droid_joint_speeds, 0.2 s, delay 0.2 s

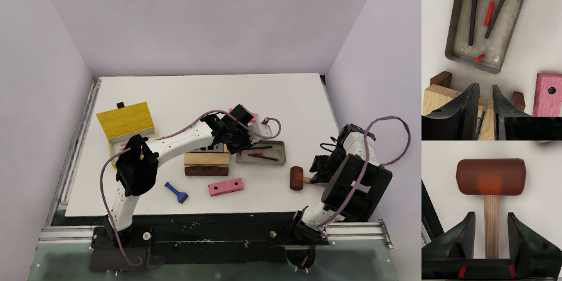R joints -30 87 56 -64 2 72, 198 -391 67, -9 2 -100, 97 -21 -9, 45. L joints -55 119 102 -37 7 24, 293 -116 118, 24 -53 -81, -97 -21 -15, 18. Camera -177 -4 944, 52 0 -85, -1 -100 0

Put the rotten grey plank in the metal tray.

[0.00, 0.00, 0.00, 0.00, 0.00, 0.00, 0.50, 0.03, -0.27, -0.29, -0.07, -0.58, -1.03, 0.80]
